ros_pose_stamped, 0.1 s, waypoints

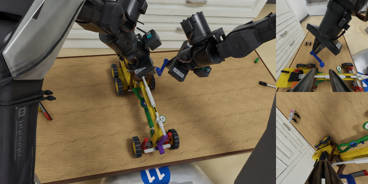R 387 -63 491, 54 24 -81, -75 58 -33, 7. L 350 12 532, 12 -62 -78, -99 -9 -8, 32. Camera -39 181 992, 54 -20 -81, -19 -97 12
right_pose: {position: {x: 0.3872, y: -0.0629, z: 0.4908}, orientation: {x: -0.458, y: 0.833, z: -0.029, w: 0.309}}
right_gripper: {position: 0.0072}
left_pose: {position: {x: 0.3502, y: 0.0117, z: 0.5325}, orientation: {x: 0.688, y: -0.644, z: 0.270, w: 0.198}}
left_gripper: {position: 0.0315}

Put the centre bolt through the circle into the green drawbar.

right_pose: {position: {x: 0.3871, y: -0.0629, z: 0.4902}, orientation: {x: -0.461, y: 0.832, z: -0.031, w: 0.308}}
right_gripper: {position: 0.0000}
left_pose: {position: {x: 0.3526, y: 0.0021, z: 0.5204}, orientation: {x: 0.684, y: -0.648, z: 0.271, w: 0.196}}
left_gripper: {position: 0.0325}
